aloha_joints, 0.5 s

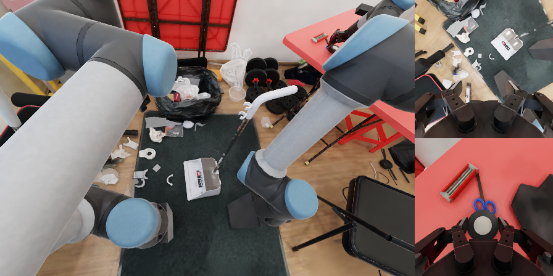R joints -227 -69 79 -128 -79 -19, 642 -665 771, 45 -20 -87, -42 -91 -1, 56. L joints -204 -117 116 -89 -90 18, 328 255 759, 0 -1 -100, -66 -75 1, 85. Camera -35 126 1173, 46 -18 -87, -14 -98 13
[-3.553, -2.045, 2.021, -1.555, -1.576, 0.309, 1.00, -3.956, -1.197, 1.383, -2.243, -1.383, -0.331, 0.66]

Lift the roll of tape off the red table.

[-3.553, -2.045, 2.021, -1.555, -1.576, 0.309, 1.00, -3.957, -1.204, 1.360, -2.219, -1.382, -0.331, 0.19]
